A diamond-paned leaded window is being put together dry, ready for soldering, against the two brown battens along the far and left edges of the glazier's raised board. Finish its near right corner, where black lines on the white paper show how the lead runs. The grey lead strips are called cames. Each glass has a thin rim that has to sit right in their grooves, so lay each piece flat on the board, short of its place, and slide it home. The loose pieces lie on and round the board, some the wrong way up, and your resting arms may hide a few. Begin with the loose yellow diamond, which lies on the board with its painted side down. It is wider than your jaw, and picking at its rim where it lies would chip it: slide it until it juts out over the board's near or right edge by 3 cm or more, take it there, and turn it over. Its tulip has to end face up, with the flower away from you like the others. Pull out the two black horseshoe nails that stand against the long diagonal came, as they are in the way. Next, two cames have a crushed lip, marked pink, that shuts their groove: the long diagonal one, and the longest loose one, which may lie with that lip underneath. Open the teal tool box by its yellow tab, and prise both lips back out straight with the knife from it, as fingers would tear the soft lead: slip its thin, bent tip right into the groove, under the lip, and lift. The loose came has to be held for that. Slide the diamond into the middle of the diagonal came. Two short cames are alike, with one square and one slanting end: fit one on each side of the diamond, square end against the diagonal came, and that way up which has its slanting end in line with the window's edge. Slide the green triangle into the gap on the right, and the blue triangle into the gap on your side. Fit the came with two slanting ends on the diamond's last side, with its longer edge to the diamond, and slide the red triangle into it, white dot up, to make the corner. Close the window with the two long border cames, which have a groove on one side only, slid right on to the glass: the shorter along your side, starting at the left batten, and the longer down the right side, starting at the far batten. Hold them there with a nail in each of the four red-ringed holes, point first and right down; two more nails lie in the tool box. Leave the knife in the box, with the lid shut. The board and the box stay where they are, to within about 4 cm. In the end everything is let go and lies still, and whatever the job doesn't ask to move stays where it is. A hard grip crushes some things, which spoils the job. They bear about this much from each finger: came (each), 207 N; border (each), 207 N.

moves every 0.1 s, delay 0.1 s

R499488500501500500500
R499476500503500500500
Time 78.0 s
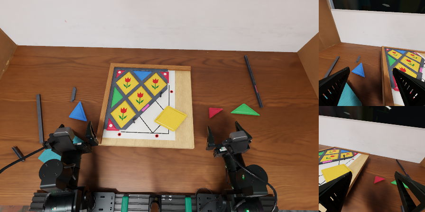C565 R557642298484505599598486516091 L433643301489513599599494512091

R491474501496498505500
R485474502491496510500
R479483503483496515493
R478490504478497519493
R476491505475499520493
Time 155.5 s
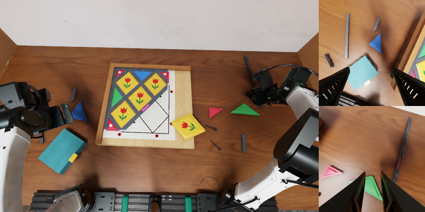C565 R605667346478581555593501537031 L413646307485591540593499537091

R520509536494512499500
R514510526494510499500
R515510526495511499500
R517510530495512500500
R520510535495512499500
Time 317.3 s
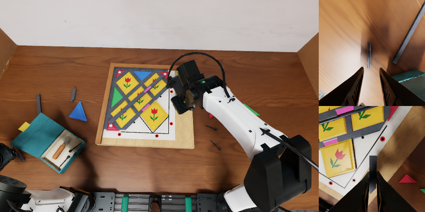C565 R522657325480594527583502556014 L364672280484593533566486574032

R480498510503496501490
R482497511503496501490
R484494513504497502490
R486492513504498502490
R487492512504498502490
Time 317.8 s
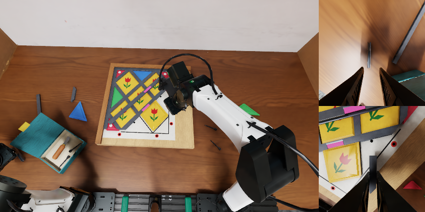C565 R516661325479595523580503560014 L364672280484593533566486574032

R488492512504498502490
R488492512504498502490
R488492512504498502490
R489491512505498502490
R492490512505499502490
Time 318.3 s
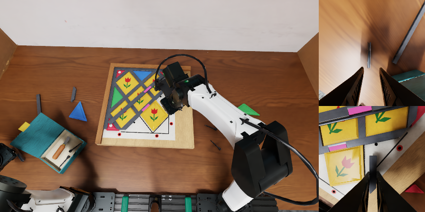C565 R513663325479595522578503562014 L364672280484593533566486574032

R494488511505499502490
R496488511504500502490
R496488511504500502490
R496488511504500502490
R497491508503500502490
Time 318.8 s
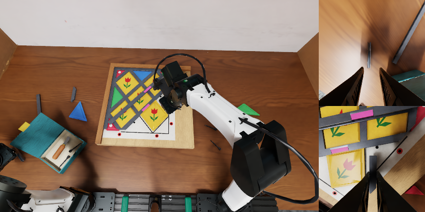C565 R512662327478595524578502562014 L364672280484593533566486574032

R499495505
R500498503
R500498502
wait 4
R500506500
R500512500
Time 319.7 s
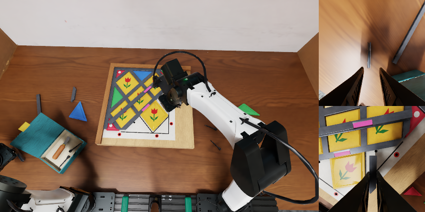C565 R511660328477594526578502562014 L364672280484593533566486574032

R502518498
R504525493497500498490
R506527489496500497490
R506523489496500497490
R506517490496500497490
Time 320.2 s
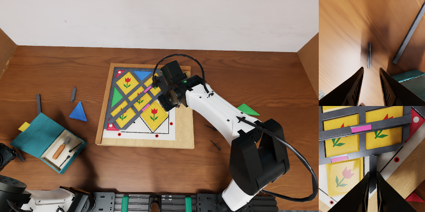C565 R510663330475592529578501563014 L364672280484593533566486574032

R505514491496500498490
R504512493496500498490
R502511495496500498490
R501510496496500498490
R499507499497500498490
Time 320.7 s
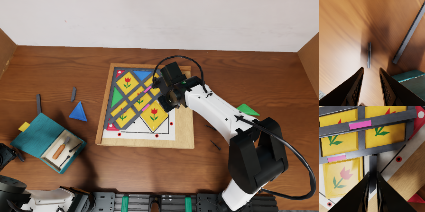C565 R510665330476593527578502563014 L364672280484593533566486574032

R498502502
R498500502
hold
hold
hold
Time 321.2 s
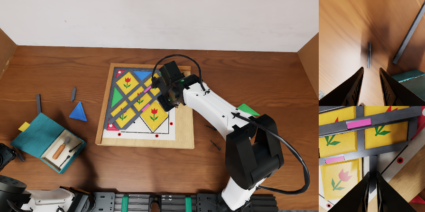C565 R510665331477594526578502562014 L364672280484593533566486574032

hold
hold
hold
R499501499500500500514
R499501499500500500510
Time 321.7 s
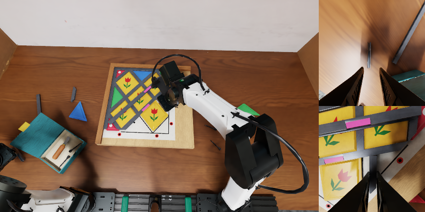C565 R510665331477594526578502562015 L364672280484593533566486574032

R499487499503500502507
R500473499506500504500
R501474499506500504500
R501475499506500503500
R501483499504500502500
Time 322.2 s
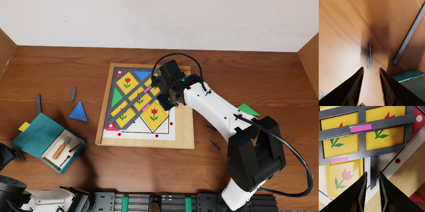C565 R509662331476593528578501563024 L364672280484593533566486574032

R502489498
R506490501496500497492
R511491505490500492492
R512493513486500488487
R516506515483500486490
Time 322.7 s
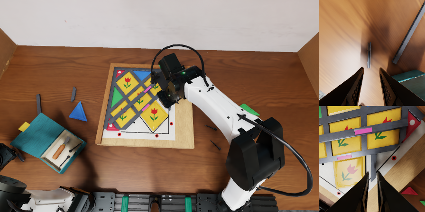C565 R510657331480595522578502563014 L364672280484593533566486574032

R517515513485501487491
R515516512489501490495
R512513508493501493500
R510512505496500495500
R509513502497500497500
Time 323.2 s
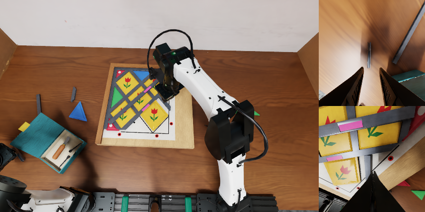C565 R512659334493600505578502563000 L364672280484593533566486574032

R509514500496501497500
R508516499495501497500
R508518499495501497500
R508515499496501497500
R508511499497501498500
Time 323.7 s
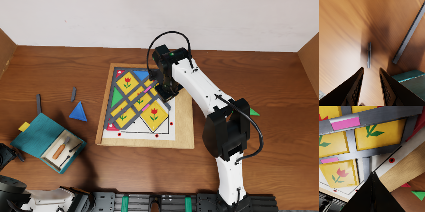C565 R512662334495600503578502563000 L364672280484593533566486574032

R508509499497501498500
R508509499497501498500
R508509499497501498500
R508509499497501498500
R508508499497501498500
R507506499
R504504499
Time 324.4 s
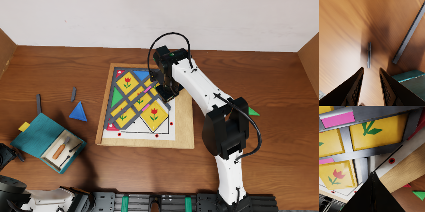C565 R513664334496600502578502562000 L364672280484593533566486574032

R501502499
hold
R496501495
R492501491499499499500
R489501488
R488501487498500499500
R487501486
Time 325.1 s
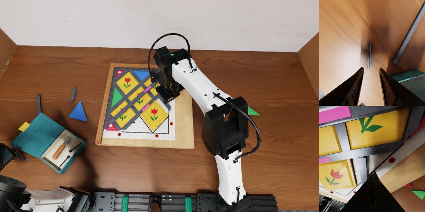C565 R514664334497600500578502562000 L364672280484593533566486574032

R490500489
R491500490
R490500489498501499500
R488500487
R486499489
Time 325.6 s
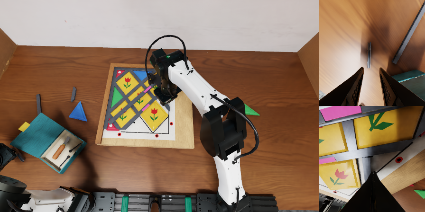C565 R512665331498600499578502562000 L364672280484593533566486574032

R489499492
R492500493
R493499494
R494499494
R494499494
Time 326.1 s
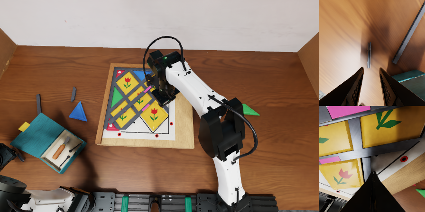C565 R510665330499600498579502562000 L364672280484593533566486574032

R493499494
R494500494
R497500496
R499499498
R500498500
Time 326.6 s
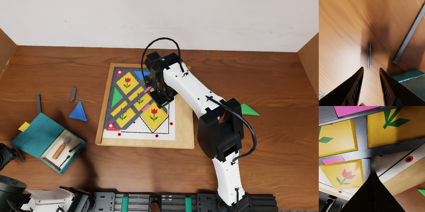C565 R509665329499600498579502562000 L364672280484593533566486574032

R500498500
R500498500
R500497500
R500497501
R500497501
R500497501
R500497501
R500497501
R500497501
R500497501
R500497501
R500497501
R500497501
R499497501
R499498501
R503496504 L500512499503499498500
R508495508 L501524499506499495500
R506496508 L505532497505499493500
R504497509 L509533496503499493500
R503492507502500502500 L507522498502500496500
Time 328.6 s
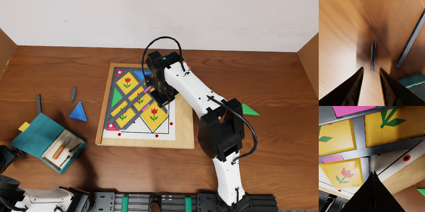C565 R510664329499600498579502562000 L362679280485592537565481574032

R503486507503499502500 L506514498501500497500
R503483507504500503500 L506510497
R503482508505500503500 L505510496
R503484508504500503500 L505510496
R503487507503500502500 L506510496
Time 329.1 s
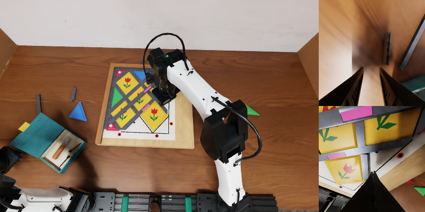C565 R510660330498600500578502562000 L363681280485592538565480574032

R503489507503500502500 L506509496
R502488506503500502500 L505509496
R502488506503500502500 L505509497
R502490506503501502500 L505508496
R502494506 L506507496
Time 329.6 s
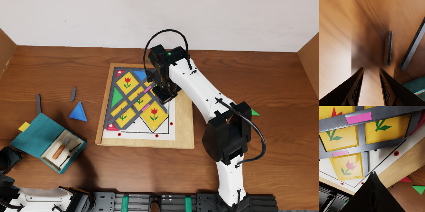C565 R511657330496600502578501563000 L363682280485592538565480574032

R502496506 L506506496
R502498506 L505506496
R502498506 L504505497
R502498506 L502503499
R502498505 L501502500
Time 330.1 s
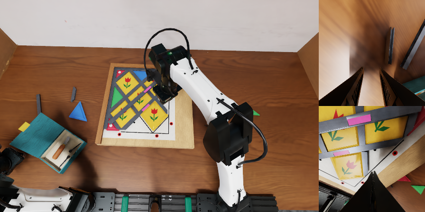C565 R511656330496600503578501562000 L364684279487592537564479574032

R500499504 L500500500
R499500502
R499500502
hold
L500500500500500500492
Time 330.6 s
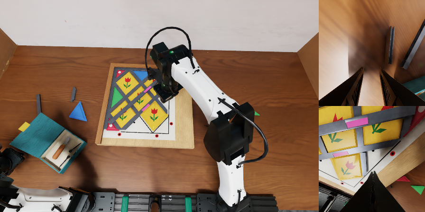C565 R511655331495600504579501562000 L364684279487592538564479574032

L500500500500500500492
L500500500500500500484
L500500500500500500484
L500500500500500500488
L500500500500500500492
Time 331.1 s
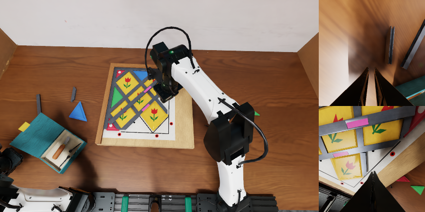C565 R511655331495600504578501562000 L364684279487592538564479574009

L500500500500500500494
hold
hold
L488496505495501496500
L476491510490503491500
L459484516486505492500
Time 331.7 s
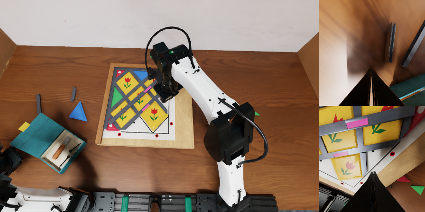C565 R511655331495600504578501562000 L365685279494594535562476574000

L450479519485506496500
L463480524485506498514
L477483527484505499510
L492486529484504501520
L497488527486501504512
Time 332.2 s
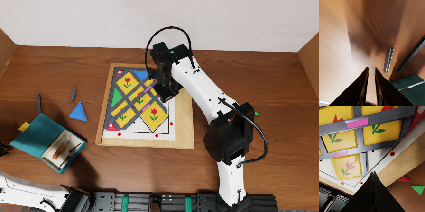C565 R511655331495600504578501562000 L353679287510598517565481573015

L500490521488499504506
L498491515490498504500
L498494512492498505510
L499495511493499506510
L501495510494499505505
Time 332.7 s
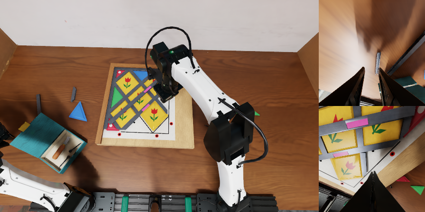C565 R511655331495600504578501562000 L356677294509599506567490574030

L501495510494499505500
L500494509495499505500
L500494509495499506500
L500494509495499506500
L499494507496499505500
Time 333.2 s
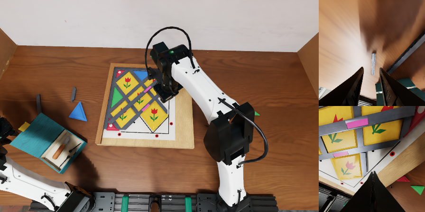C565 R511655331495600504578501562000 L358677297507600500568495574033

L498494504497499504500
L496493503498499504500
L496493503498499504500
L496493503498500504500
L496493503498500504500
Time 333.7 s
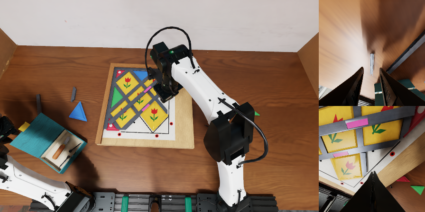C565 R511655331495600504578501562000 L358677298506600499567497574033

L496493504499500503500
L497494503
L498497502
hold
hold
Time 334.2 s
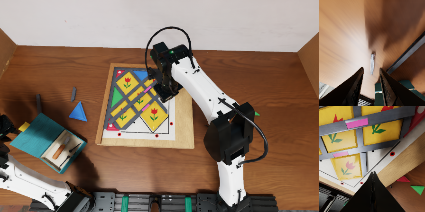C565 R511655331495600504578501562000 L357676299503600498567500574033

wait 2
L500506501
L501513501
L503517500
L506517498
L508520495498500497500
L507521495498499497500
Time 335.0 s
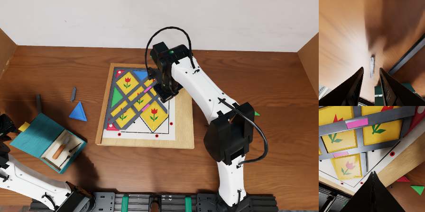C565 R511655331495600504578501562000 L356677300501600500567500574033

L508522495497499497500
L508520494497500496500
L508521494497500496500
L507522494498500496500
L507522494498500496500
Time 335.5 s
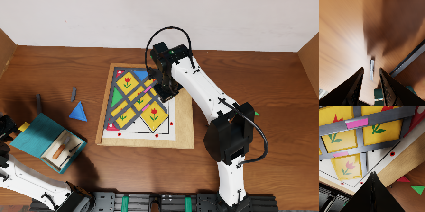C565 R511655331495600504578501562000 L356679300500600500567500574033

L508520493497500496500
L508517493497500496500
L507515494498500496500
L507515494498500497500
L507515494498500497500
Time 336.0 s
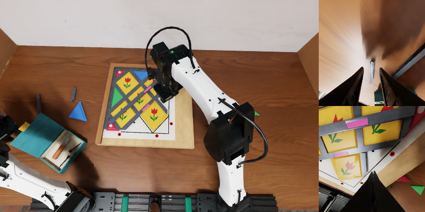C565 R511655331495600504578501562000 L356681300500600499567500574033

L508514494498500496500
L506511495498500497500
L504507497
L502503498
hold
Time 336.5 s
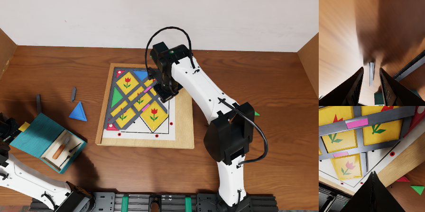C565 R511655331495600504578501562000 L358685299503600497567500574033

hold
L499500500500500500492
L500500500500500500492
L500500500500500500484
L500500500500500500484
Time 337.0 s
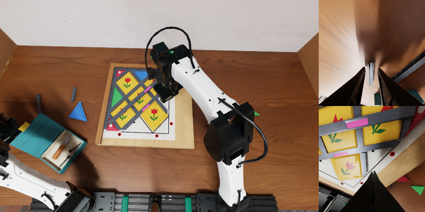C565 R511655331495600504578501562000 L358685299503600497567500574022

L500500500500500500488
L500500500500500500491
L500500500500500500493
L499500500500500500494
L500500500500500500495
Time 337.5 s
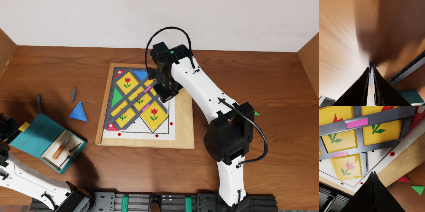C565 R511655331495600504578501562000 L358685299503600497567500574008

R494492493505489501514 L494482506504500504495
R488483487509479502508 L489464511508500508493
R486477477512471501510 L484446517512501512493
R482466472515466502500 L480429521515501516493
R481467471517464502510 L482417525519503519493
R484475471517464501507 L488414526520505520493
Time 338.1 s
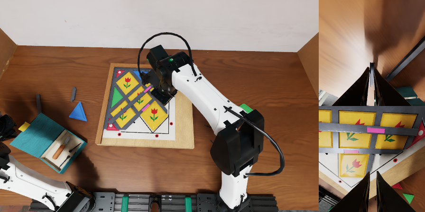C565 R506652329488598515560495580014 L355676301495600504567500574008

R486484469517464499510 L494416525520506519493
R486488469517464497507 L500420523519507518493
R486488469518465497511 L504428518516507515493
R486487470519465497508 L507434514513506513493
R487487469520466496511 L522442517510510507493
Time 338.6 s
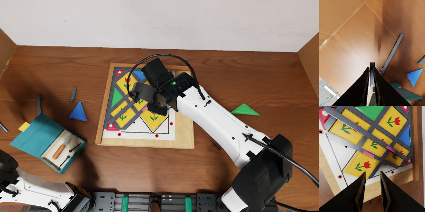C565 R499647321474592531521474594031 L353651308475594524571500571008

R487487469520467495507 L537444522508515502493
R487488470521467495510 L552451528508520499493
R487489471522468495507 L559456531509523498493
R488490470523469494509 L566465529508524496493
R488491469523470494506 L569471527507524495493
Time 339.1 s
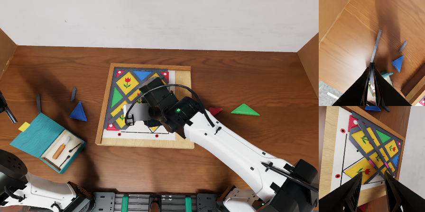C565 R491642313459581542483448584047 L371641315486594530583494555008

R488491469524471494506 L571474523507524495493
R488492470525471494500 L573477518507524494493
R488493470526472494500 L576480511506524492493
R488493470527473494500 L577485506504525490493
R488494469528474493500 L578486502503525490493
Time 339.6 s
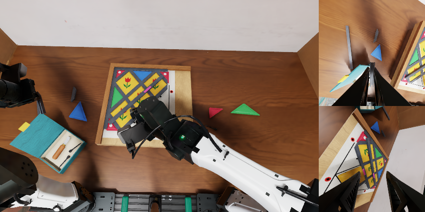C565 R483638305443566548457426551054 L400637323507594532595484527008

R489494470529475494500 L578486499503525490493
R489494470529477494500 L578486495503524489493
R489495470530478494500 L577485492503524488493
R495498477521485494500 L577486487502524488493
R502502486512492494500 L576486484501524488493
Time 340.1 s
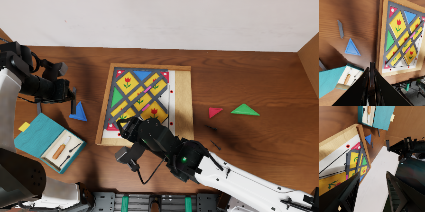C565 R475634296428549550446416505054 L431637322529593523596471496008

R506502492506497496500 L575486480500524487493
R505501493503498498500 L574487477500524487493
R505501492 L570499474500523486493
R505501492 L566509472499522486493
R504500494 L543505480500515490493
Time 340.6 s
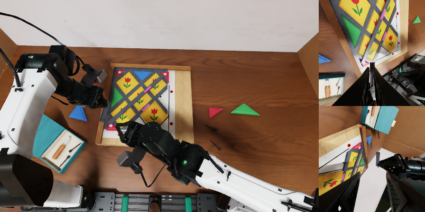C565 R475634294428548549443418497054 L460639314546589504585457469008

R502501497 L523494489502508492493
R501502498 L510489497504503494493
R501502499 L506489498504502496493
L505489498504501496493
L505489498504501496493
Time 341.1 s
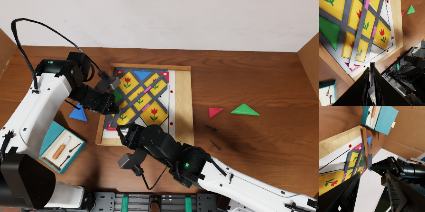C565 R476634293427548549443418496054 L467642311550586498580452462008

L504490498504501497493
L503493499503501498493
L501497499
hold
R492505506
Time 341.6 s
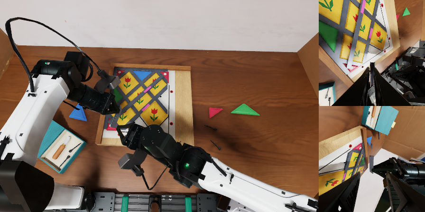C565 R476634293428548549443418496054 L469639310553585500578451460008

R484510511
R477514515
R476514516
R478503515
R484494511502500503500
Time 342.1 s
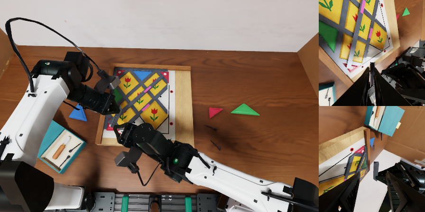C565 R471641296429551549441420497054 L469639310553585500578451460008

R489491508502500503500
R487493509502500503500
R485496511
R484498512
R487497510
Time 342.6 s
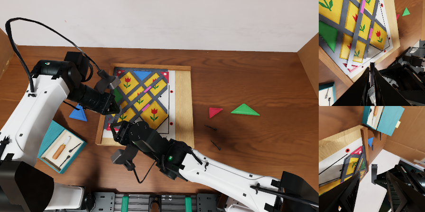C565 R468642297428549549442419496054 L469639310553585500578451460008

R487495510
R487494510
R486495511
R486497511
R487496510
